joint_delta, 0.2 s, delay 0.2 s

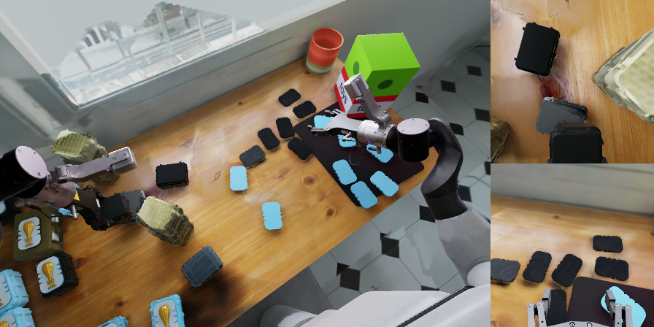R joints -11 31 17 -116 23 53 22, 465 -331 126, 79 22 -57, 25 -97 -2, 71. L joints -109 42 130 -70 -38 14 -68, 498 289 133, -1 -14 -99, -100 3 0, 62. Camera 181 80 772, 37 -21 -90, -48 -88 1

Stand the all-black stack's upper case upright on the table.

L448599529390531523512477
